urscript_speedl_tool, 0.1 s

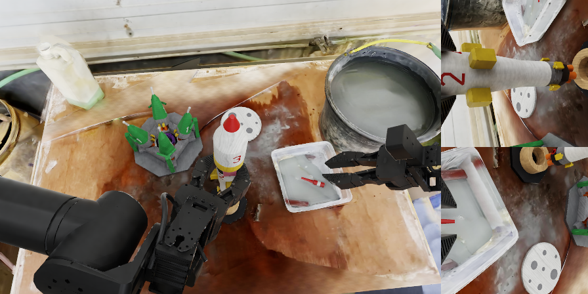R 266 651 253, -61 76 23, 34 -1 94, 28. L 16 523 214, 36 53 77, -90 0 43, 46. Camera 761, 0 90 44, 100 0 0

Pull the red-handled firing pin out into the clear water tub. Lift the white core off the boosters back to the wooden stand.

speedl(in_tool([0.000, 0.000, 0.000, 0.00, 0.00, 0.00]), a=5) # right
rq_move(187) # right
speedl(in_tool([0.025, -0.016, -0.007, 0.00, 0.00, 0.00]), a=5) # left
rq_move(255) # left
